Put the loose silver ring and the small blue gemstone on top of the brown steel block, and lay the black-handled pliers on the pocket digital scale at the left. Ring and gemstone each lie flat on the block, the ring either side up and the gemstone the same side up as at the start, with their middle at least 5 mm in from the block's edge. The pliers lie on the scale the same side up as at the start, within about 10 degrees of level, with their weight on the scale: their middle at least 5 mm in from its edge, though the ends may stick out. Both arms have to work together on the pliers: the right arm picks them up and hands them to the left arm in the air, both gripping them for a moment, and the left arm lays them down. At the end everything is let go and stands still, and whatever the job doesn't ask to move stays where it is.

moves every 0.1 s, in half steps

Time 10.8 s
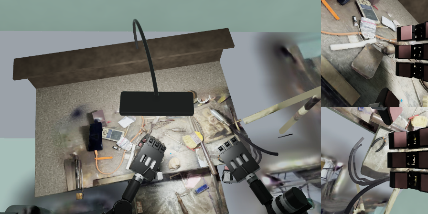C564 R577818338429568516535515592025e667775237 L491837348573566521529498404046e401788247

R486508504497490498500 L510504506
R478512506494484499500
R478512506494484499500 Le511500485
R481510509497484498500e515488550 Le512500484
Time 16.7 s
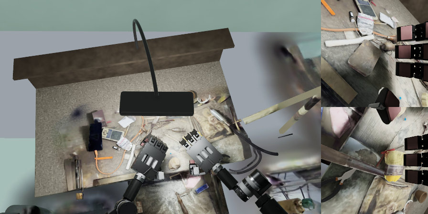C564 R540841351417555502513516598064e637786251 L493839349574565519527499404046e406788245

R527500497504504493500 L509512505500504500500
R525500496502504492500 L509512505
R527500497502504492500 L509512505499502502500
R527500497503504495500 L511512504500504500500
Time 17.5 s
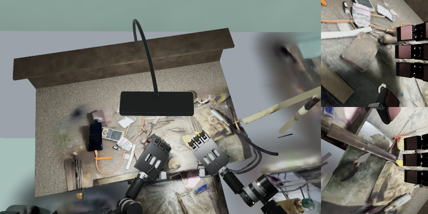C564 R551841350424564510521509597063e639786244 L497845351574565516523498403046e408788251

R527500497504504493500 L507514504500502500500
R527500497502504492500 L507514504
R527500497502506492500 L507512504500504500500
R526500499503506495500 L508512502
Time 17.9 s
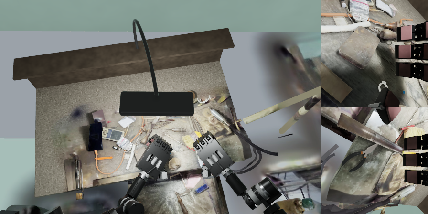C564 R557841350428568515525506597063e640786239 L499848351575565515521498402046e409787254

R520502498503504495500 L505512503e520498493
R523502497501502494500 L505512503e525496489
R525500496501504494500 L502516501
R527500497502504492500 L502514501502502501500
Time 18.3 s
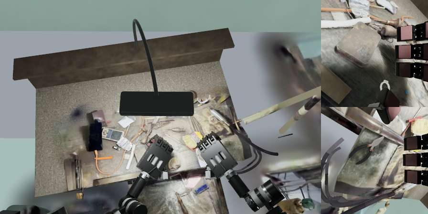C564 R563841350432571518528503596063e640786236 L500851352575565514520498402046e413787254

R525500496502504492500 L504514500
R527500497504504493500 L503514502e520496498
R527502497503504495500 L503514502e524496495
R526502499501506494500 L502516501
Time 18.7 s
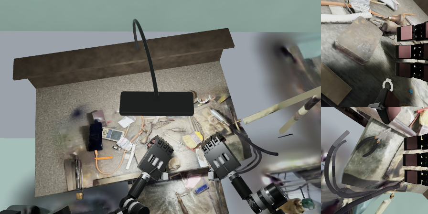C564 R569841349437574522531499595063e640785232 L500854352574565514520499402046e416786255

R523500497501504494500 L503514502
R518500497503502495500 L502506501
R520500498503504495500
R517500498502504497500 Le514498485
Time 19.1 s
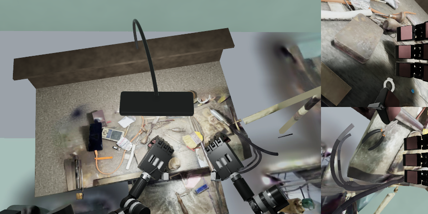C564 R573841349440576525534495594063e640785229 L501855352575565514520499402046e417785255

R514500499502502497500 Le516498481
R514500499500502496500
R514500499500502496500
R513500498
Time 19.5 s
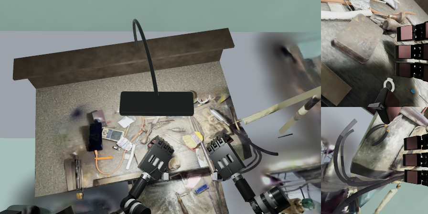C564 R576841349443578526535494594063e640785228 L501855352574565514520499402046e419785254

R510502499502502497500
R510500499e488500488
R508500498 Le513498486
R509500501502502497500 Le513496486
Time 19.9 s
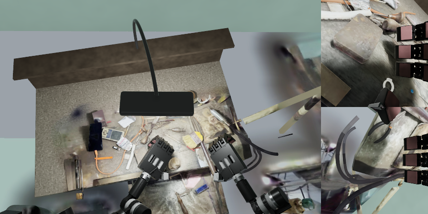C564 R578841349445579528536492593063e639784226 L501855352574565514520499402046e420785253

R507500500
R504500498
R505500499501500498500
R504500500
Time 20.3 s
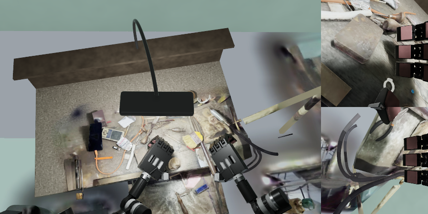C564 R580841348446579529536491593063e638784225 L500855352574565514520499402046e420785253

R504500500501502498500
R504500500
R504502498
R505500499 Le510498492
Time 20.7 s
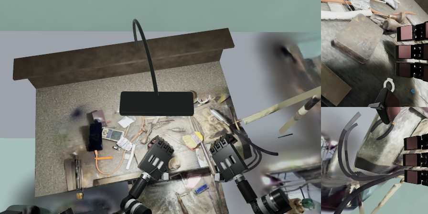C564 R581841348447579530537490592063e638784224 L501855352574565514520499402046e421785252

R504500500499502497500 Le511498490
R504500500
R503500499
R504500500
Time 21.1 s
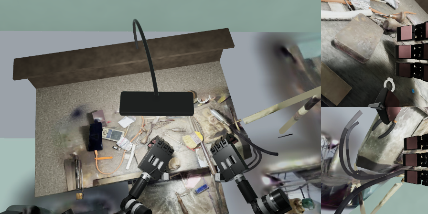C564 R582841348448580530537490592063e638784224 L500856352574565514520499402046e422784252

R504500500501500498500
hold
hold
hold
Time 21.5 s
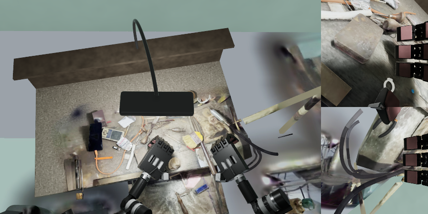C564 R582841349449580530537489592063e638784224 L500856352574565514520499402046e422784251

hold
hold
L500502500500502500500
L502506501500504500500
L502506501
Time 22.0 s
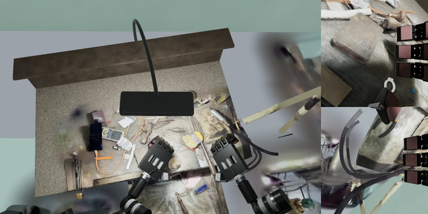C564 R582841348449580530537489592063e638784224 L501856352575565513519499402046e422784252

L502504501500502500500
L503504499
L503506499500504500500
L502506501
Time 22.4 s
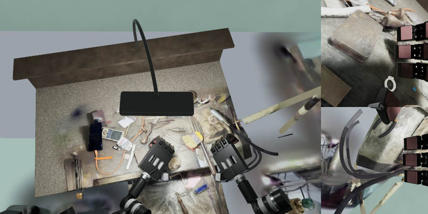C564 R582841348449580530537489592063e638784224 L501857352575565512517499401045e422784253

L499504502e510496499
L500504500e511496497
L500506500
L503506499
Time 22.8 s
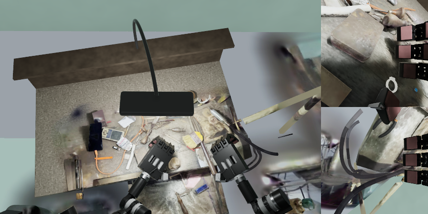C564 R582841348449580530537489592063e638784224 L501858353575565512517499401045e424784254

L501504498
L500504500
L500504500
hold
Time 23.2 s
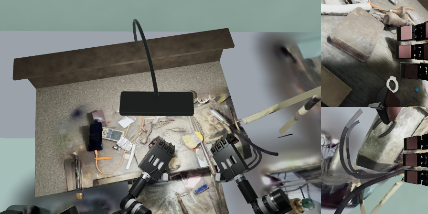C564 R582841348449580530537489592063e638784224 L501859353575565512516499401045e424783254

hold
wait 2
L500504500
L501506498
L501504498498502499491
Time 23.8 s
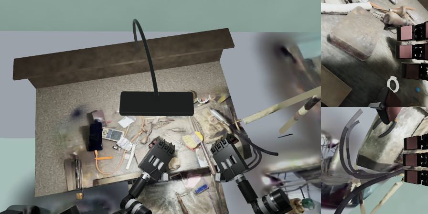C564 R582841348449580530537489592063e638784224 L501859353575565512517499401045e425783254

L498502499498502499491
L497500501500500500496
L500502500500500500493e509498496
hold
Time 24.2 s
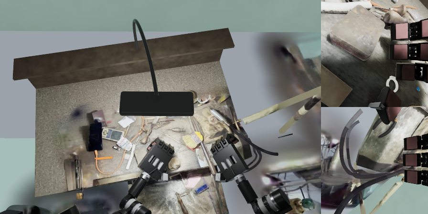C564 R582841348449580530537489592063e638784224 L501859352575565511516499401029e425783254

hold
hold
L500500500500500500495
L500500500500500500495
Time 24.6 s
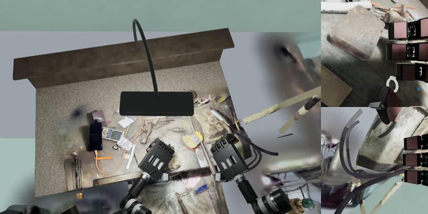C564 R582841348449580530537489592063e638784224 L501859352575565511516499401024e425783254

hold
hold
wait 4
L500496500
L500492500
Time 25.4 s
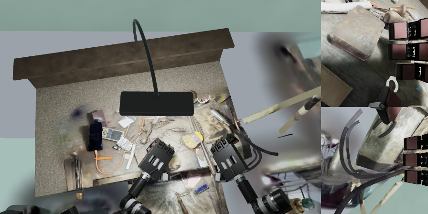C564 R582841348449580530537489592063e638784224 L501859352575565511516498401024e425783254

L500486500
L498480499
L498488499
hold
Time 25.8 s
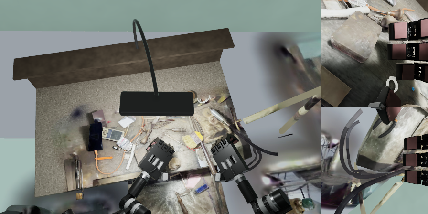C564 R582841348449580530537489592063e638784224 L501856352575565511516498401024e422784252

hold
hold
L495490501
L487480502
L486476501
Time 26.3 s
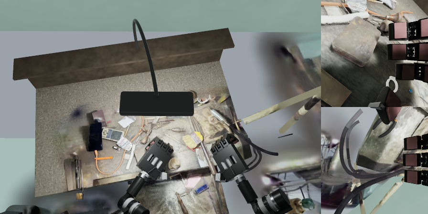C564 R582841348449580530537489592063e638784224 L500854352575565511516499401024e420785250

L484476500
L490488501
L486494501
L477494500
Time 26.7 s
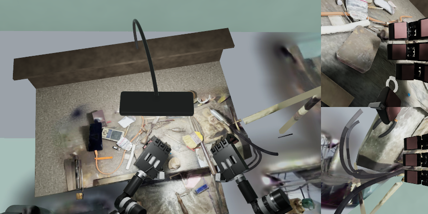C564 R582841348449580530537489592063e638784224 L496851353575565511516498401024e416786247

L471494502
L473494503
L483496502
L483498502
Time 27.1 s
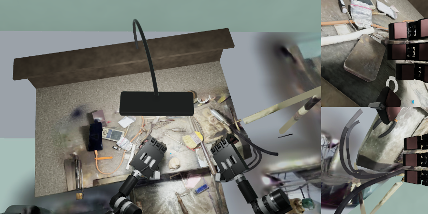C564 R582841348449580530537489592063e638784224 L492849353575565511516498401024e411787246

L476498502
L471498502
L473498503
L481498501
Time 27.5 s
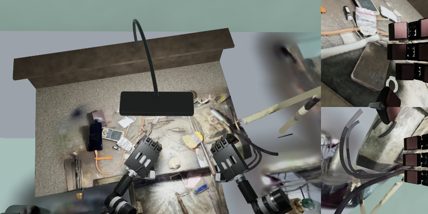C564 R582841348449580530537489592063e638784224 L486849353575565511516498401024e407788245

L483498502
L480500502
L478502501
L481500501
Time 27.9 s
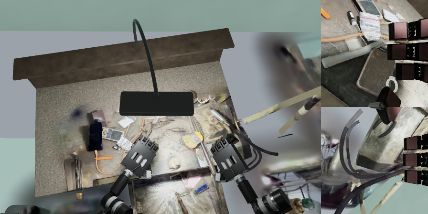C564 R582841348449580530537489592063e638784224 L482849353575565511516498401024e403788244

L483500502
L486500501
L490500501
L490502501
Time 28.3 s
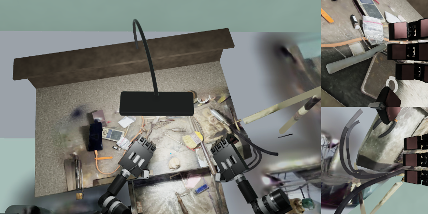C564 R582841348449580530537489592063e638784224 L479849354575565511516498401024e401788244

L490504501
L491504499
L491504499
L493504500e484500507
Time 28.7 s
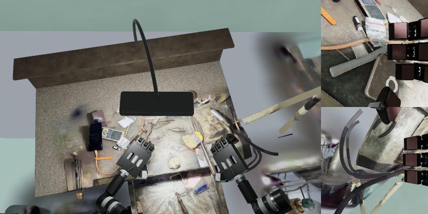C564 R582841348449580530537489592063e638784224 L477850354575565511516498401024e399788244

L493502500
L495500501
L495502501
L496502500
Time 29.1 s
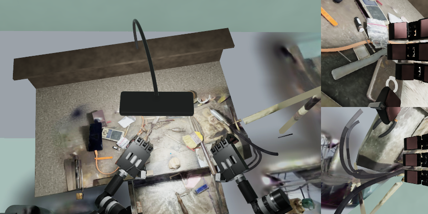C564 R582841348449580530537489592063e638784224 L476850354575565511516498401024e397788245

L496502500
L496502500
L496502500
L496502502
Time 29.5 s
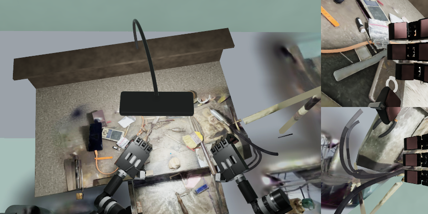C564 R582841348449580530537489592063e638784224 L475851354575565511516498401024e396789245

L496502502
L496500500
L496502500
L496502500
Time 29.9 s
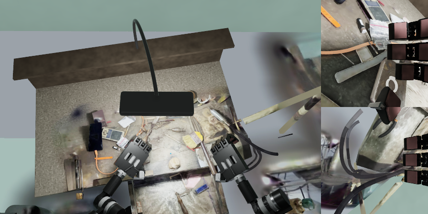C564 R582841348449580530537489592063e638784224 L474851354575565511516498401024e396789245

L496502500
hold
hold
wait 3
L499502502
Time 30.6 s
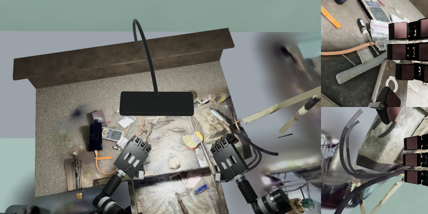C564 R582841348449580530537489592063e638784224 L473852354575565511516498401024e395789245

L497504501
L498504499
L500504500
L500504500
